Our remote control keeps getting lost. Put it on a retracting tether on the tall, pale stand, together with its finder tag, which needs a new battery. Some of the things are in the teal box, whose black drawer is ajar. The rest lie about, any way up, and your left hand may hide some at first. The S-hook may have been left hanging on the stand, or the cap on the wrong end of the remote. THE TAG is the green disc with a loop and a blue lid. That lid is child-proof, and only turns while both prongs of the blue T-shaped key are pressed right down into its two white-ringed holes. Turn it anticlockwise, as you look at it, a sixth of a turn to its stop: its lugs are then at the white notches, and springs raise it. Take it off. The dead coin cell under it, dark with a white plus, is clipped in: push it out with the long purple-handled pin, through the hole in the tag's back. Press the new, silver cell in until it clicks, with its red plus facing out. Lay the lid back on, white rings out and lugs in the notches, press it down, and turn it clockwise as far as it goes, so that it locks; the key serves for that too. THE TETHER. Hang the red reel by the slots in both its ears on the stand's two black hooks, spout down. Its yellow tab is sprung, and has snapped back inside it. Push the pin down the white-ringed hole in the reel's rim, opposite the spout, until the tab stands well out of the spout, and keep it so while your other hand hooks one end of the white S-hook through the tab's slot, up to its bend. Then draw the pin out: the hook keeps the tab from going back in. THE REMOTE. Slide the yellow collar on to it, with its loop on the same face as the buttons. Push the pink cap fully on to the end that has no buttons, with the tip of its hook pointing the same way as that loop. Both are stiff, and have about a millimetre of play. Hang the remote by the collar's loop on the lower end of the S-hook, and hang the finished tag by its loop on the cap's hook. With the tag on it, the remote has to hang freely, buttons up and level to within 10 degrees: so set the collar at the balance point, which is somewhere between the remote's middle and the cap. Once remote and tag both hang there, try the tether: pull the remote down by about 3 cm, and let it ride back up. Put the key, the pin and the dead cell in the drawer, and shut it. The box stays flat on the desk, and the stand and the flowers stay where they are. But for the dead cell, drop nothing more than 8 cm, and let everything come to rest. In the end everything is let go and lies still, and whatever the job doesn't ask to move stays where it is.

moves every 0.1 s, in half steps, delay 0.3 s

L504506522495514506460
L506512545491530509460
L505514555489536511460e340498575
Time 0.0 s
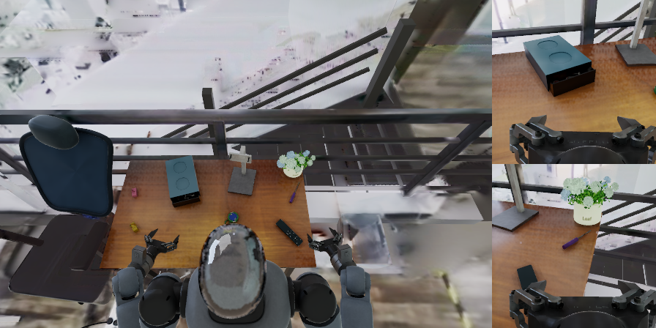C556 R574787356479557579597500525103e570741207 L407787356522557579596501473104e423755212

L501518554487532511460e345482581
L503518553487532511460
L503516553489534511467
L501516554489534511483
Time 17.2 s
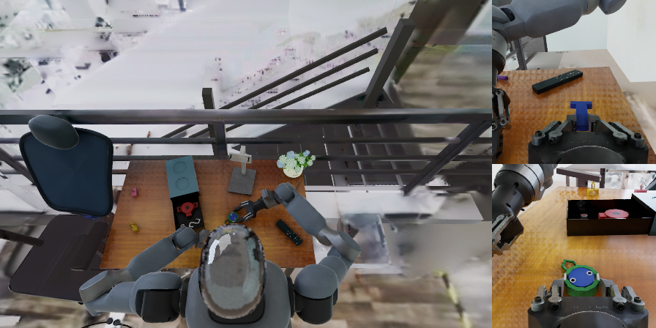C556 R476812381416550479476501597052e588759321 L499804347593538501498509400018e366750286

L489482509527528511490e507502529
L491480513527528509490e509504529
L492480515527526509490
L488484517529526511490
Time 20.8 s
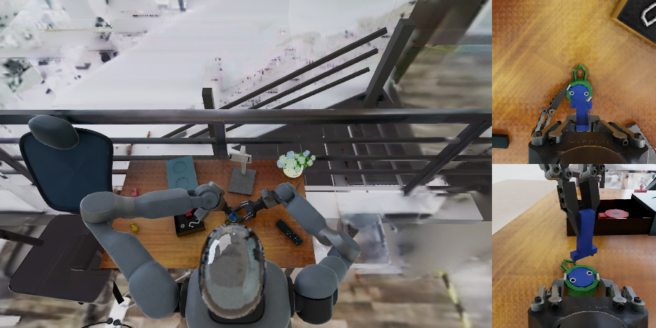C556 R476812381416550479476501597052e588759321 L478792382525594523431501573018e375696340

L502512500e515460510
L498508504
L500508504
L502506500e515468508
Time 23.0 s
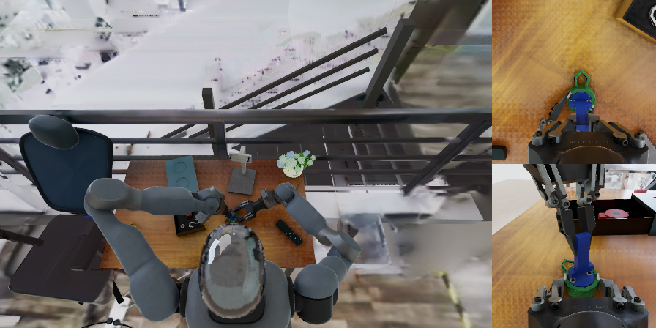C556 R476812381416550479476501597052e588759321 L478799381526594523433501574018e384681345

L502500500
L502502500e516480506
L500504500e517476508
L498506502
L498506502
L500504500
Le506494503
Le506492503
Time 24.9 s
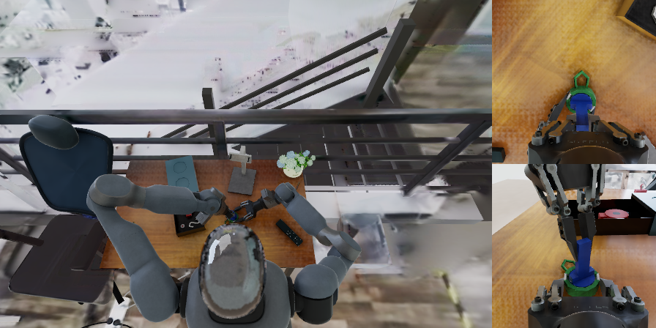C556 R476812381416550479476501597052e588759321 L479801381526594523433501574018e387678346

L498504500500474500490
L498504500502468502490
L498504500502466502490
L498504500500468502490
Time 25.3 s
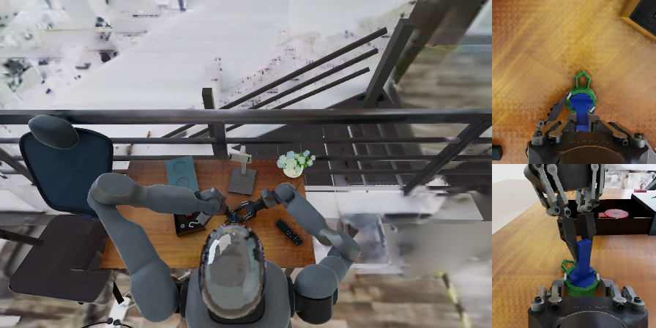C556 R476812381416550479476501597052e588759321 L479801381525594523430501572018e388676347

L498504500500468500490
L498504500500468500490e507528511
L498504500500468502490e507530513
L498504500500466502490
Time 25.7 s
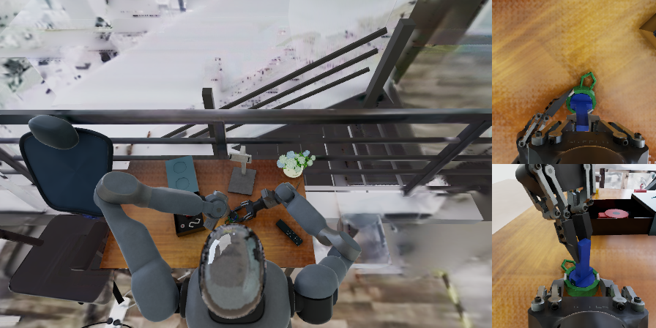C556 R476812381416550479477501597052e588759321 L479801382518594530413500550018e391679350

L498504500500466500490
L498504502500468500490
L498504502500468500490
L498504502500466502490
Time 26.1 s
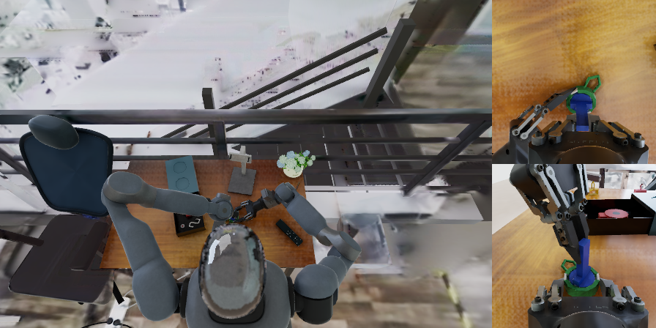C556 R476812381416550479477501597052e588759321 L479801382510594533404500528018e394683352

L498504502500466502490
L498504502500466500490e515530512
L498504502500468500490e513528509
L498504502498468500490
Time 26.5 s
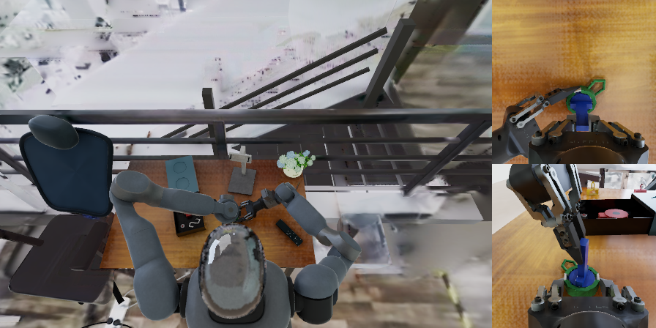C556 R476812381416550479477501597052e588759321 L479801382502594534400500507018e398686355

L498504502498466500490
L498504504500480500490
L498504502
L498504502
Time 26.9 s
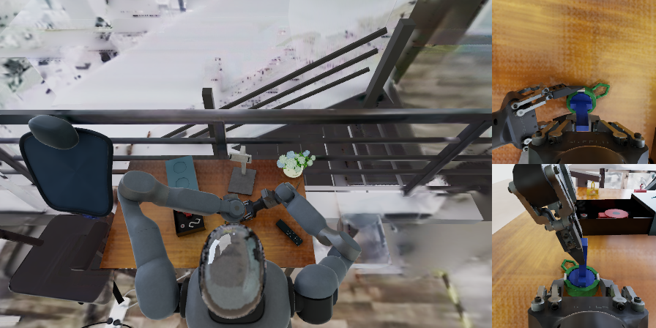C556 R476812381416550479477501597052e588759321 L479801382493594533402500480018e402690357

L498504502
L498504502
L496504502
L496504502
L498504502
L498504502
L498504502
L498504502
L496504502
L496504502
L498500500
L500498500
L500492500
L500488500
L500486500e502476498
L500486500e502472498
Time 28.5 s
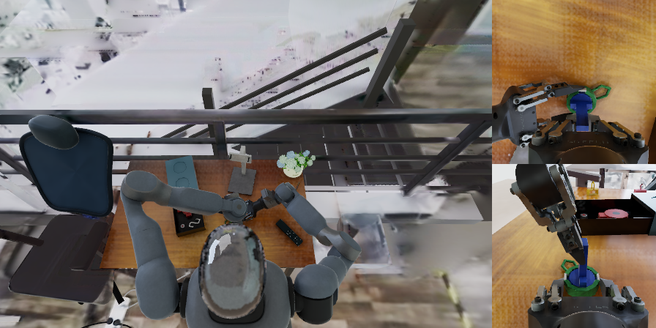C556 R476812381416550479477501597052e588759321 L479801382491594533403500474018e403691358

L500472500
L500460498
L500472498
L500490498
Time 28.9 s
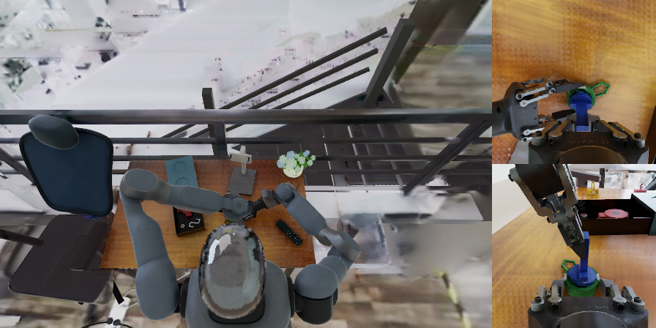C556 R476812381416550479477501597052e588759321 L478798382491594533403500474018e403687358

hold
hold
hold
hold
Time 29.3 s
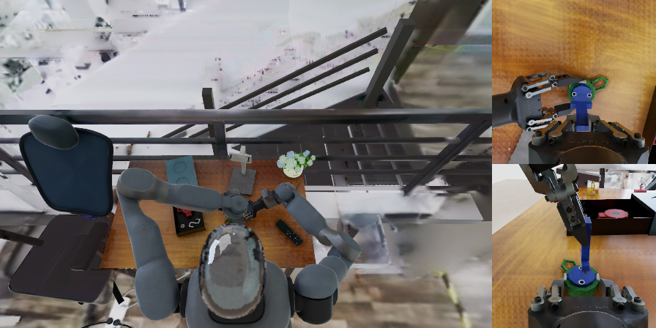C556 R476812381416550479477501597052e588759321 L479794383491594533403500474018e402685357

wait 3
L497502490491492487490
L492502479482484476490
L488502477478478474490
L493502473478480474490
L494502475481480472490
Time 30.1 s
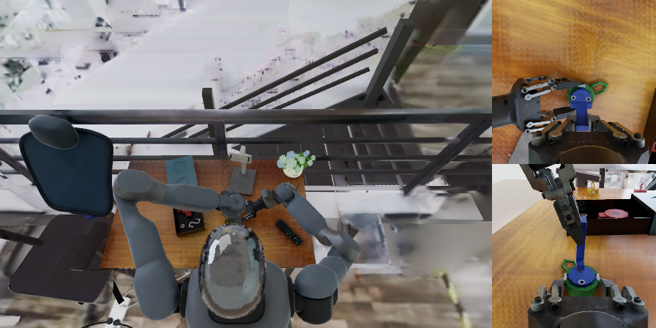C556 R476812381416550479477501597052e588759321 L478794381496596528405504470018e398686355

L496502476481478472490
L501504474481478472490
L502504476480480474490
L504506476478480474490
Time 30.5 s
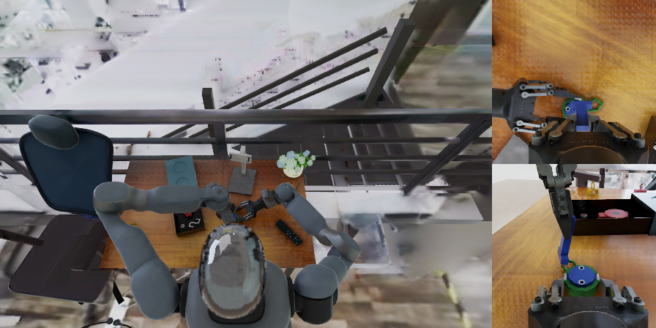C556 R476812381416550479477501597052e588759321 L476794375512598514412517455018e383692346

L508506479479478472490
L508506481480476474490
L512506479480478474490
L516508479481480472490e470540457
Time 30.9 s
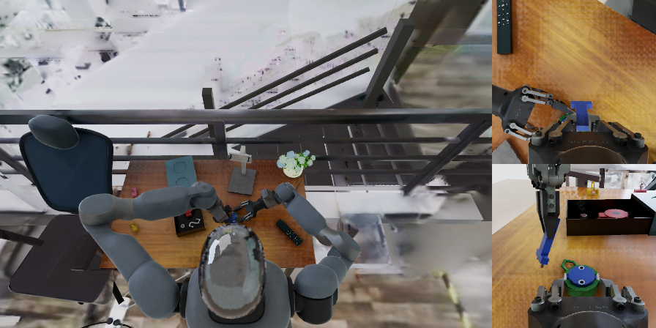C556 R476812381416550479477501597052e588759321 L477795369530595502424525439018e372699337

L514510481480478474490e472540457
L518510478478478474490
L520510478478478474490
L520512480478478474490
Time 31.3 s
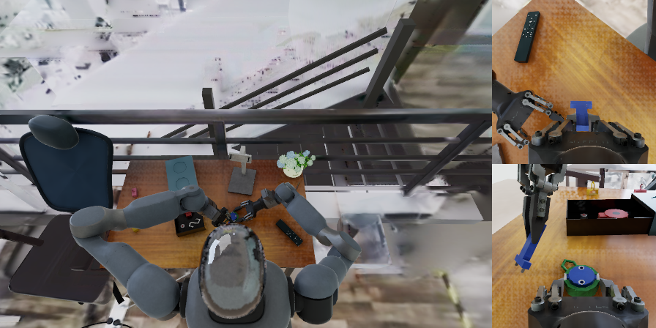C556 R476812381416550479477501597052e588759321 L479796364548587494440528425018e366705328

L522512480480478474490
L526512480480478474490
L528512479478478474490
L532514479478478474490
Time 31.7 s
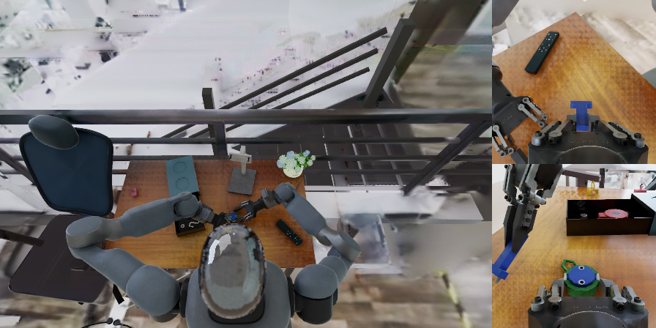C556 R476812381416550479477501597052e588759321 L484798359566575490458525413017e362711321

L534516479478478476490
L541518476478478476490
L543518476478480474490e508550485
L545520472478480474490e510556485
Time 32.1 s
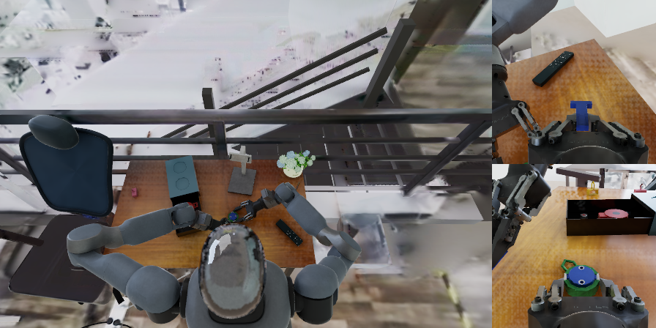C556 R476812381416550479477501597052e588759321 L490799355579560491475520405017e360716317

L542520480480480476490
L525514486487488485490
L511524495493494493490
L504530500496496498490
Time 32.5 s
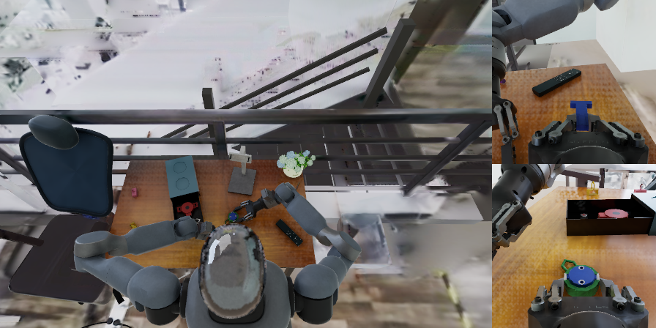C556 R476812381416550479477501597052e588759321 L500802349591541497494506400017e362726315

L504534498496496500490
L502528500
L502522500498498498490
L502518502
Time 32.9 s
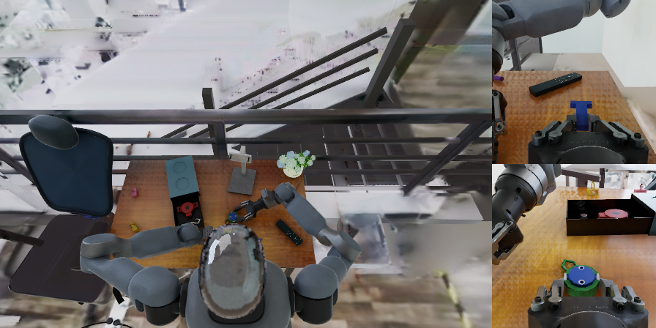C556 R476812381416550479477501597052e588759321 L503806348594535499498501400017e364730315

L500516502
L500514502
L500516502e503514494
L500518500e503514494
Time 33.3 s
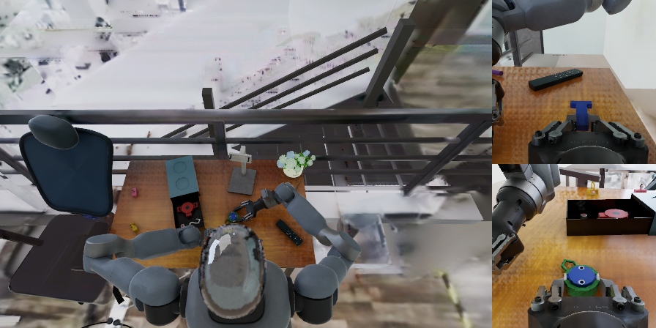C556 R476812381416550479477501597052e588759321 L504809348594534500499500400017e365733315

L500512502
L500506502
hold
hold
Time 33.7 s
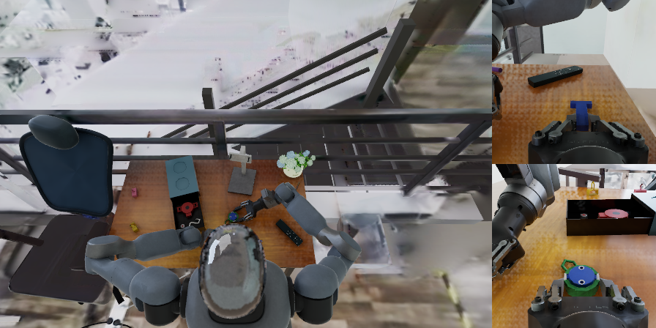C556 R476812381416550479477501597052e588759321 L504812347594534500500500400017e366735314

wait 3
L500502502500498500528
L500502502500498500528
L500500500500500500524
L500500500500500500508
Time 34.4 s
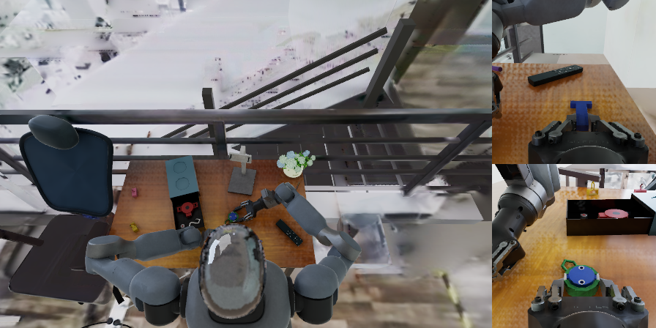C556 R476812381416550479477501597052e588759321 L504812348594534500500500400019e366735315

hold
hold
hold
hold
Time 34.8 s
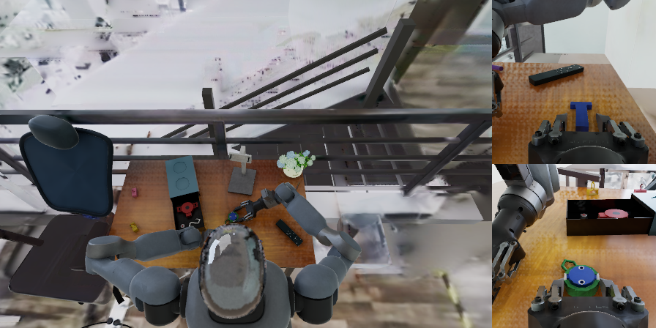C556 R476812381416550479477501597052e588759321 L504812348594534500500500400044e365734314

L496466502504504504500
L494432501505508509500
L491432507513514515500
L487456505516520524500
L483472508517522528500
L483474510520522526500e500478516
L483480512518522526500e504482518
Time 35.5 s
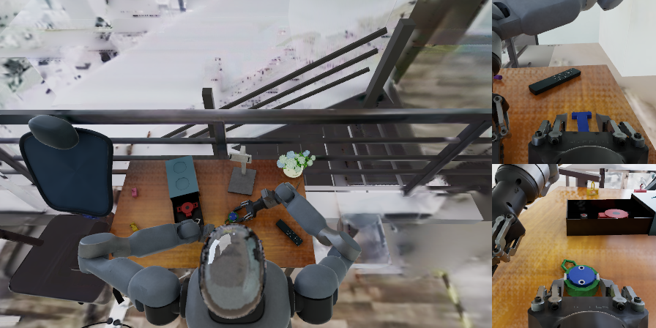C556 R476812381416550479477501597052e588759321 L502804348590544496493505400044e363728315

L485482513517520528500
L486482519517520528500
L484482517518522526500
L482486520518522526500
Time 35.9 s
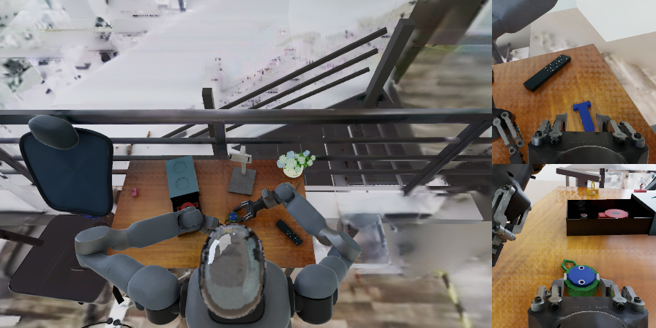C556 R476812381416550479477501597052e588759321 L497801351577562489476514404044e363723319

L482490520517522528500
L482490522517522528500
L482490524517522528500
L479492528517520528500e534478545
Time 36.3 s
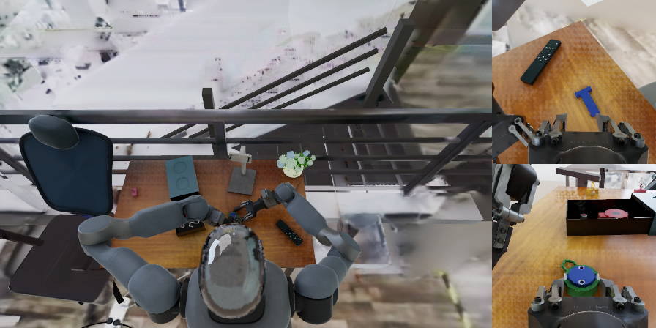C556 R476812381416550479477501597052e588759321 L494798355564576487460519410044e366718326

L479494530517520528500e536478544
L481496530517520528500
L481496534517520528500
L479498534517520530500
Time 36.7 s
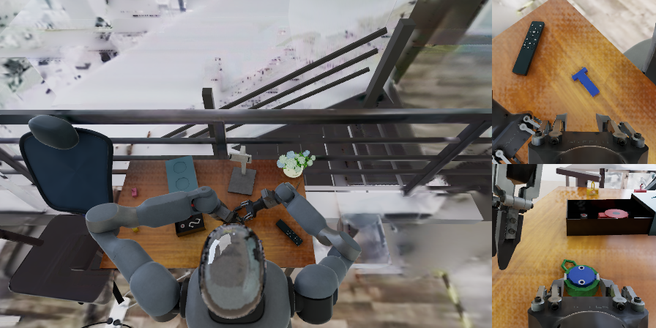C556 R476812381416550479477501597052e588759321 L489797360542590490440519422044e374712337

L478498538517520530500
L478500540517520528500
L476502544517520528500
L478502542517520528500
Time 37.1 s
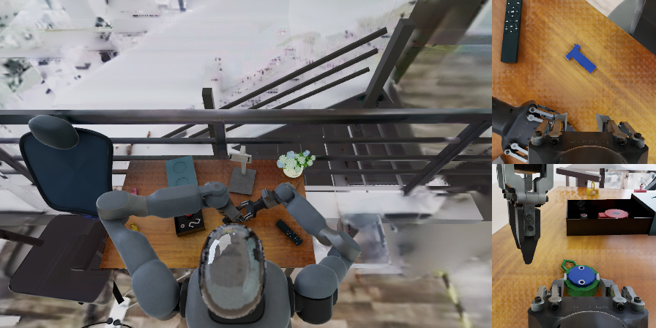C556 R476812381416550479477501597052e588759321 L485796366522598497426514435044e383705346

L478502544517520530500
L485502527508512517500e540456520
L488508521505508511500e533462513
L484514525509508513500
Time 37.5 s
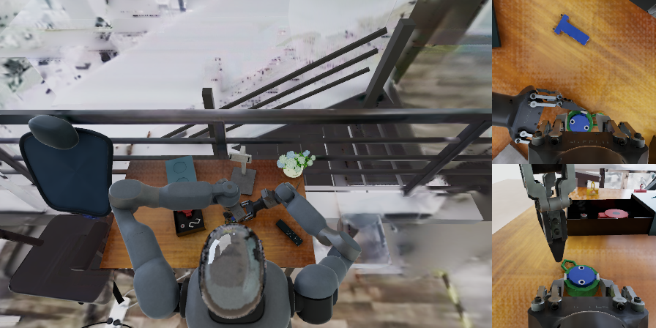C556 R476812381416550479477501597052e588759321 L481796375502600508415506448044e393698354

L490516521509508513500
L493518513503504506500
L493516507e514486505
L496516504e512484503
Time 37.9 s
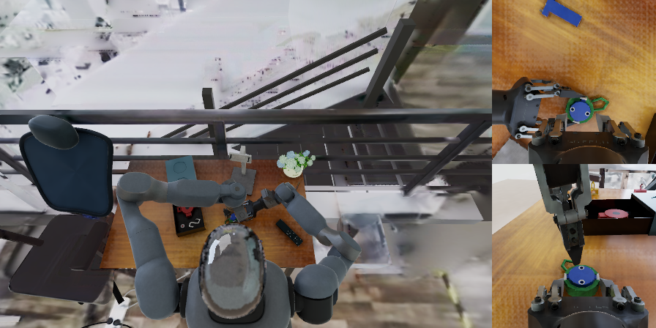C556 R476812381416550479477501597052e588759321 L479799379493599514411500455044e400692357

L496510504
L496510504
L498512502
L498514502
